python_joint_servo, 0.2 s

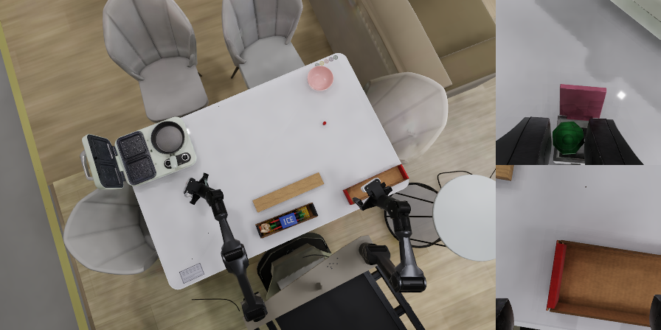R joints -24 67 -54 15 61 -38, 254 -349 162, 37 7 -93, 17 -99 0, 75. L joints -5 149 -134 35 51 -60, 616 340 45, 52 44 -73, 64 -77 0, 16. Camera 401 135 1497, 13 -5 -99, -42 -91 -1
right.servo_j([-0.414, 1.174, -0.944, 0.255, 1.067, -0.657])
right.gripper.move(0.075)
left.servo_j([-0.080, 2.592, -2.336, 0.604, 0.892, -1.053])
left.gripper.move(0.016)

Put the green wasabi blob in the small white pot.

right.gripper.move(0.076)
left.servo_j([-0.088, 2.608, -2.357, 0.627, 0.894, -1.092])
left.gripper.move(0.011)
